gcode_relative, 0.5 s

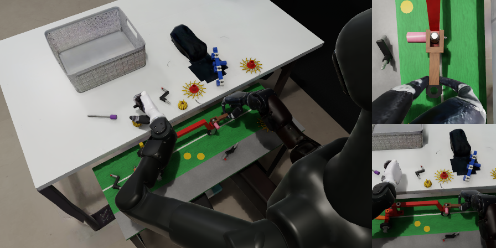R 473 -95 -37, -3 30 -95, 100 1 -3, 13, tips 1 92 166, -1 128 182, -14 93 121, -32 100 124, -51 106 119. L 597 235 53, 55 67 -50, 77 -64 -1, 38, tips -4 94 164, -4 153 169, 12 111 112, 28 109 113, 48 110 110. Camera -14 345 882, 48 -26 -84, -47 -88 0

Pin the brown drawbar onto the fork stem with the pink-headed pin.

T1 G91 G1 X1.0 Y-13.4 Z-1.3 A0.0 B0.0 C0.0 S0.0
T2 G91 G1 X30.3 Y48.5 Z-26.4 A-1.5 B0.0 C5.2 S43.9
